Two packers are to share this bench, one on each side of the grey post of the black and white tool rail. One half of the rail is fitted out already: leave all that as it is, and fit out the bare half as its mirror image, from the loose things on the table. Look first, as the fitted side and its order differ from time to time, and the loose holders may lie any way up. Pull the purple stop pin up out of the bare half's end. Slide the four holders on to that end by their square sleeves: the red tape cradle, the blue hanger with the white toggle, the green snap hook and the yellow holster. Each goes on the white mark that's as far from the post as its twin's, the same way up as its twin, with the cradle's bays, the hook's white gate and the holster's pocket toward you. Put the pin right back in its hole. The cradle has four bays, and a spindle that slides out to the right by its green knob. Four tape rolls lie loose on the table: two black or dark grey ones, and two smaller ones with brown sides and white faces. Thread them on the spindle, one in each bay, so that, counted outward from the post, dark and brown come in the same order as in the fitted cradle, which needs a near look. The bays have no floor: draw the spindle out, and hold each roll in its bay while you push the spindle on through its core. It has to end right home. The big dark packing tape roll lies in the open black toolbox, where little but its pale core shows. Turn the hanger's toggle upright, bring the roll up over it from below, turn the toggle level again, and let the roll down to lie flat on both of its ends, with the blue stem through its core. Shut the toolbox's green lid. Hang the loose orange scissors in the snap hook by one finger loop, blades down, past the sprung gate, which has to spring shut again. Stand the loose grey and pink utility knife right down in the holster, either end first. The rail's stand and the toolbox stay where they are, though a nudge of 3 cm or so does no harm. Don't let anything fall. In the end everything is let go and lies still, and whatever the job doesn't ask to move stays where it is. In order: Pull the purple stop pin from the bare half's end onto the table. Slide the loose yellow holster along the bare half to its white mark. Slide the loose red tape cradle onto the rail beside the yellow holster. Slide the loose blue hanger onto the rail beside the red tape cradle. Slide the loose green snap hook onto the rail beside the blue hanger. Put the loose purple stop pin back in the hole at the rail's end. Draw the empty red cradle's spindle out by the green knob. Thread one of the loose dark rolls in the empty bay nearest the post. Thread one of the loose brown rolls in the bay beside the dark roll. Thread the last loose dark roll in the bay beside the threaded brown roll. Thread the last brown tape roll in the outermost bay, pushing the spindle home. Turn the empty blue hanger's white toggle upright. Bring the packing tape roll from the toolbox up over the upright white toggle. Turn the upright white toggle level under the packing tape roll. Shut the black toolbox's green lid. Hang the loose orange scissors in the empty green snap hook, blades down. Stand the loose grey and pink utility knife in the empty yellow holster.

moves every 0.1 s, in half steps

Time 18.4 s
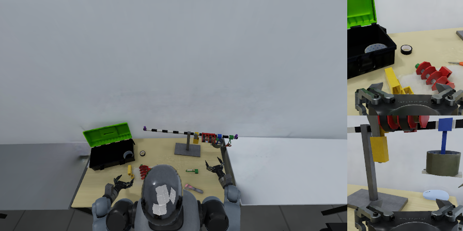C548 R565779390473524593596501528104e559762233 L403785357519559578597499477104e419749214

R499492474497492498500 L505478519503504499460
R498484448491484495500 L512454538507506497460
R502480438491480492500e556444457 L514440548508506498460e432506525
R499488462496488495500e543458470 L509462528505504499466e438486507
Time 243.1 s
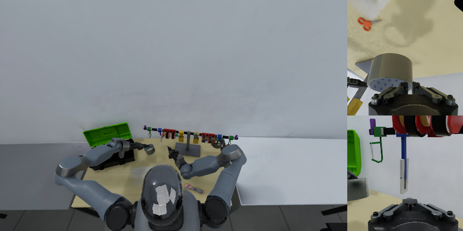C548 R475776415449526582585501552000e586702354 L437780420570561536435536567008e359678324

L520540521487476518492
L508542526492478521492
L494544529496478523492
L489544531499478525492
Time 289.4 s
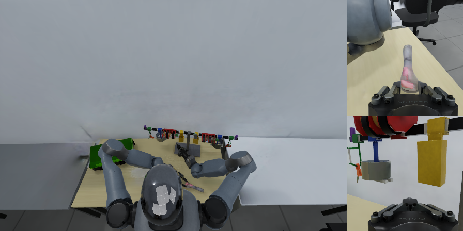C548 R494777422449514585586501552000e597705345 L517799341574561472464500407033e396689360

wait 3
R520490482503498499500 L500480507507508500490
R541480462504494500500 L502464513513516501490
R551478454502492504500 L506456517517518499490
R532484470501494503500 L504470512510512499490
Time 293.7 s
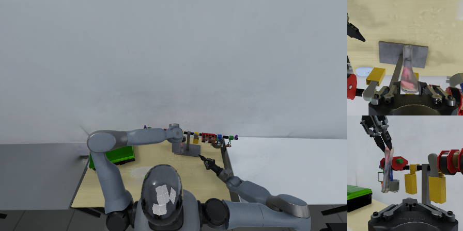C548 R537757385429501570570500571000e625692280 L504731399515589543401512510033e414631339

L502458524520504510490
L500454531523504509490e505494496
L502452527522504506490e500500500
L503478511510502503490
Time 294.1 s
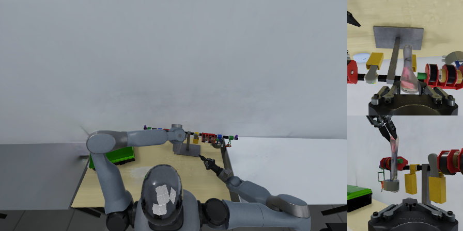C548 R537757385429501570570500571000e625692280 L504721404511582556401504514033e415629337

L500482507510500503490
L500474512511500504490
L501474510511502504490e499506506
L503480511510502503490e495512513
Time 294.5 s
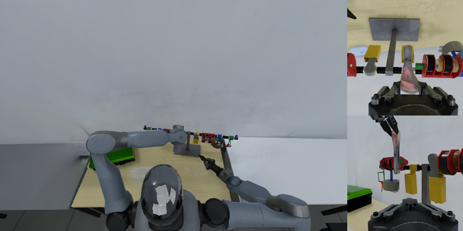C548 R537757385429501570570500571000e625692280 L504716407509578562401500514033e416629337

L504490505506500501490
L502490504
L502488504506502501490
L500486507506502501490e495510509
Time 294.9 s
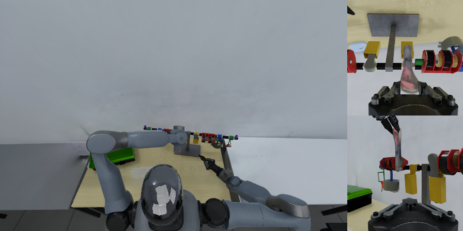C548 R537757385429501570570500571000e625692280 L504714408508575565401498515033e416629337

L501488505505500503490e496512511
L502494504
L503494502
hold
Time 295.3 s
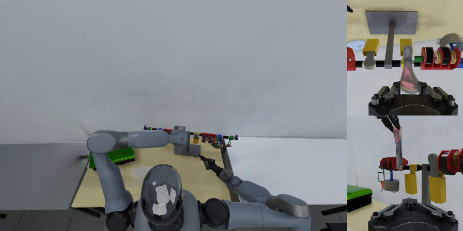C548 R537757385429501570570500571000e625692280 L504713408507575566401497515033e415630339

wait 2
L504500528500502496490
L506502552500502493490
L500504542
L502502524
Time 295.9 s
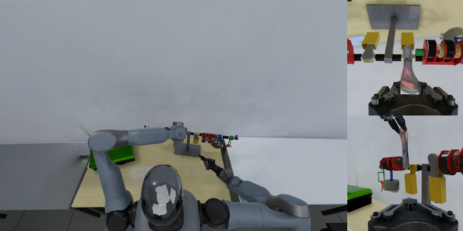C548 R537757385429501570570500571000e625692280 L505713415510574566401500515033e415633341

L503504518e495522520
L503508518e493526524
L504508516
L503514511
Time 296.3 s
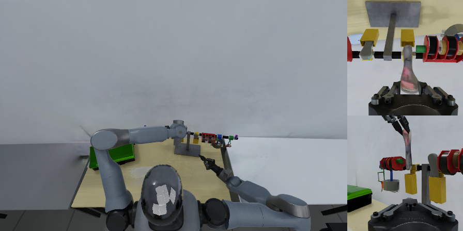C548 R537757385429501570570500571000e625692280 L505714419510574566401500515033e414636344

L502522504
L502520501
L503518499e492522516
L502518501e491524518
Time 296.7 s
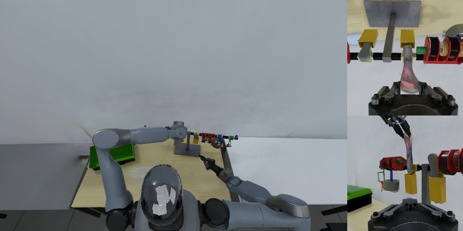C548 R537757385429501570570500571000e625692280 L505717420510574566401500515033e414639346

L501520498
L501510498
L501510498
L502512501
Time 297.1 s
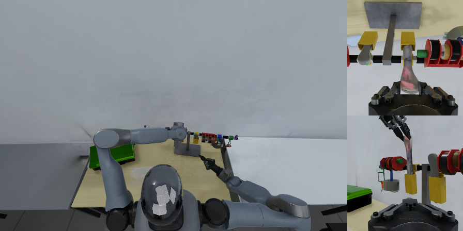C548 R537757385429501570570500571000e625692280 L505719420510574566401500515033e414641348

L500516500
L503514499e495518513
L501510498e494516510
L501506498
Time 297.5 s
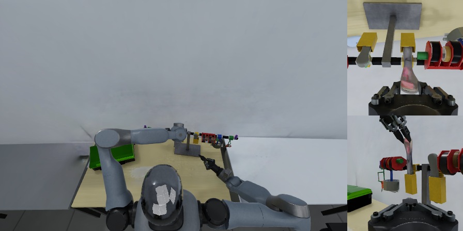C548 R537757385429501570570500571000e625692280 L505721420510574566401500515033e414643349

hold
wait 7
L503516499
L504532500498500503490
L502540501
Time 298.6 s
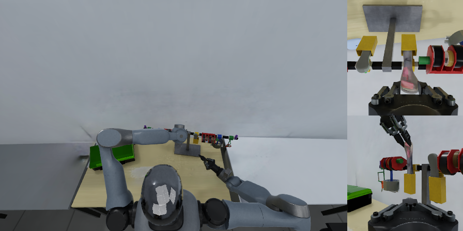C548 R537757385429501570570500571000e625692280 L506725420510575565401499516033e415644351

L500534504
L499522502
L502518501
L501518503e496522514
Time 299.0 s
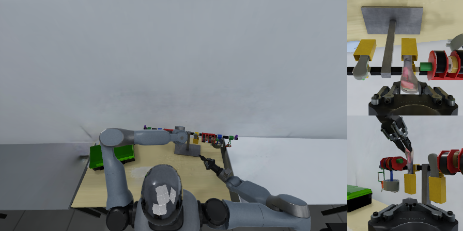C548 R537757385429501570570500571000e625692280 L506730420509575565401499516033e416646352

L499520502e496524514
L500514500
L500508500
L499510502
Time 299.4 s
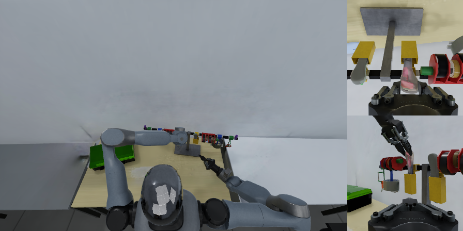C548 R537757385429501570570500571000e625692280 L506733420509575565401499515033e416649354

L499514502
L500514500
L500508500e498516508
L498504499502502501514e496514507
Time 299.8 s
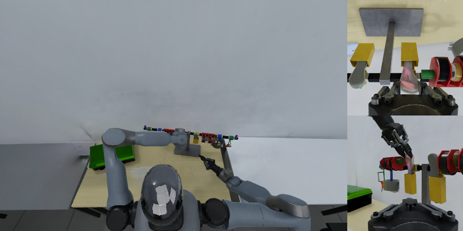C548 R537757385429501570570500571000e625692280 L506735421509575566401499516033e416651355

L498502499500500500512
L500500500500500500509
hold
hold
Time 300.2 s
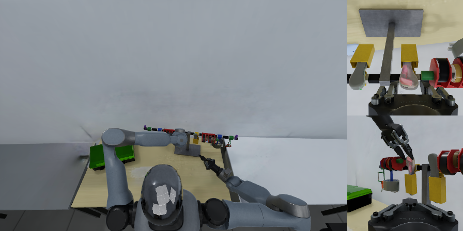C548 R537757385429501570570500571000e625692280 L506735420510575566401499516043e416652355

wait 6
R500500500500500500540 L498476480
R500500500500500500540 L494454459
R500500500500500500531 L498462473
R500500500500500500511 L498472476
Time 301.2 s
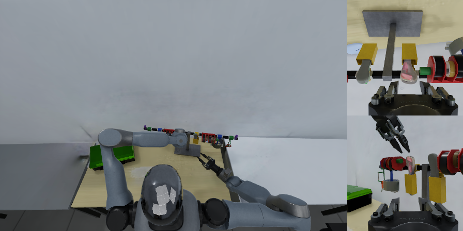C548 R537757385429501570570500571038e625692280 L506729415510575566401499516043e414648353

L494470471
L497462470
L497478482e501470479
L498482485e503468479
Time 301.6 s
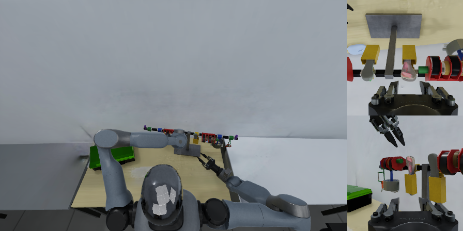C548 R537757385429501570570500571039e625692280 L505724410510575565401499516043e413644350

L497482486
L497482486
L496484488
L497486489e503478483
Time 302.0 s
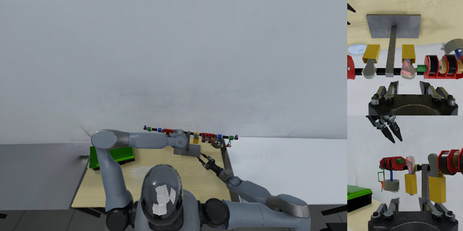C548 R537757385429501570570500571039e625692280 L505721408510575566401499516043e412641347

L499490490e504476481
L498488492
L498490492
L498490492
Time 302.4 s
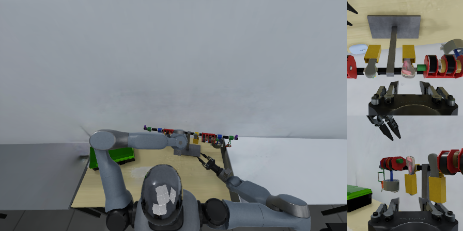C548 R537757385429501570570500571039e625692280 L505719406510575566401499516043e413638345

L496494495
L497498498e502490492
Le504490493
hold
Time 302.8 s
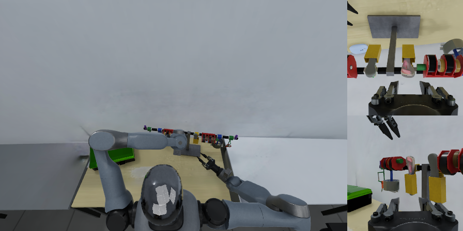C548 R537757385429501570570500571039e625692280 L504718406510575566401499516043e413637344

hold
hold
hold
hold
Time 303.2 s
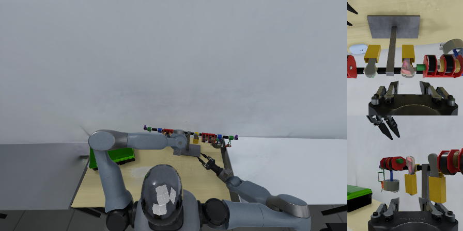C548 R537757385429501570570500571039e625692280 L504718406510575566401499516043e413636344

hold
hold
hold
hold
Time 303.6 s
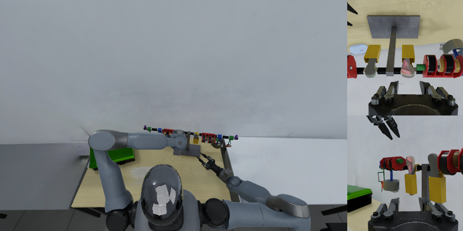C548 R537757385429501570570500571039e625692280 L504718406510575566401499516043e413636344

hold
hold
hold
hold
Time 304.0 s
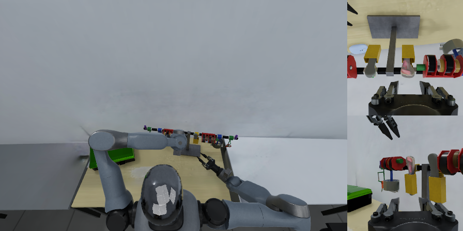C548 R537757385429501570570500571039e625692280 L504718406510575566401499516043e413636344

done
